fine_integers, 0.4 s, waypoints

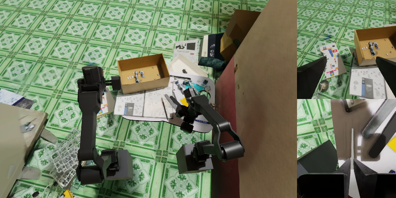R 196 -203 50, 0 0 -100, 89 -46 0, 3. L 353 235 292, 77 2 -64, 0 -100 -2, 86. Camera -119 43 971, 46 -3 -89, -8 -100 -1
19622,-20271,5044,-26855,-16277,-73,345,35260,23547,29198,-28214,91,-13311,8600

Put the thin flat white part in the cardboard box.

29768,-13518,12988,-28604,-12410,-2694,0,35253,23548,29221,-28205,91,-13328,8600
